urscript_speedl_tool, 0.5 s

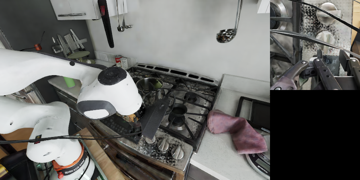R -3 470 375, 20 95 25, -54 32 -78, 35. Camera 583, -6 56 83, 99 10 0

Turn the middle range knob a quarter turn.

halt
